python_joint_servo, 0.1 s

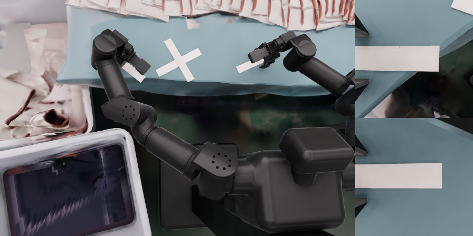R joints -67 -32 82 -83 17 27 78, 505 -142 17, 0 0 -100, 91 40 0, 59. L joints -58 49 -44 -34 -44 -59 -70, 467 500 14, 0 0 -100, -78 62 0, 59. Camera 73 447 1149, 13 -16 -98, -2 -99 16
right.servo_j([-1.164, -0.562, 1.431, -1.445, 0.289, 0.465, 1.365])
right.gripper.move(0.059)
left.servo_j([-1.010, 0.861, -0.761, -0.598, -0.777, -1.028, -1.226])
left.gripper.move(0.059)

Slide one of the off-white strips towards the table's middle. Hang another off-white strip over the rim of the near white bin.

right.servo_j([-1.155, -0.554, 1.437, -1.428, 0.291, 0.457, 1.353])
right.gripper.move(0.054)
left.servo_j([-1.021, 0.846, -0.776, -0.565, -0.800, -1.036, -1.197])
left.gripper.move(0.054)
